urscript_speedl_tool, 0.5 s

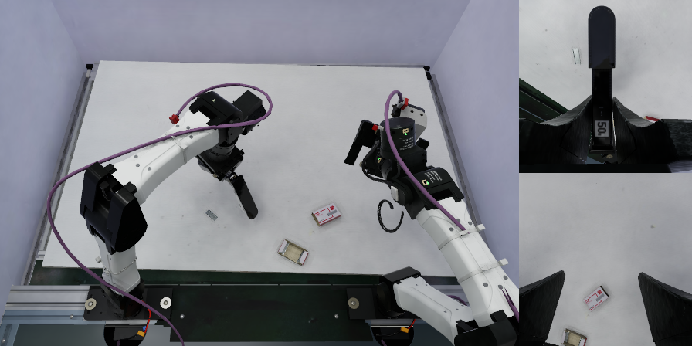R 266 729 461, 8 58 81, 95 20 -23, 94. L -78 787 448, -22 95 24, 69 -3 72, 23. Camera 948, 1 87 49, 100 -1 0

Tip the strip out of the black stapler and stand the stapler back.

speedl(in_tool([0.000, 0.000, 0.000, 0.00, 0.00, 0.00]), a=5) # right
rq_move(0) # right
speedl(in_tool([0.000, 0.011, -0.003, -0.01, 0.02, 0.00]), a=5) # left
rq_move(255) # left
